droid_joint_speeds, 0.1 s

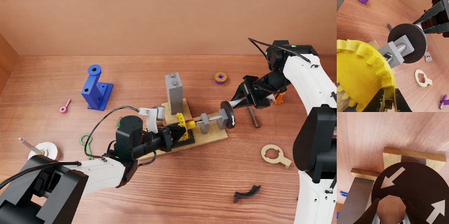R joints 0 135 118 -75 -35 70, 454 -153 109, -2 58 -82, -94 -28 -18, 21. L joints -21 100 31 44 33 -35, 350 25 117, 53 -77 -34, -39 -58 71, 9. Camera 54 8 754, 49 8 -87, 5 -100 -6

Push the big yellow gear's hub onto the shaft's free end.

[0.00, 0.00, 0.00, 0.00, 0.00, 0.00, 1.00, -0.04, 0.05, 0.05, 0.07, 0.07, -0.05, 1.00]
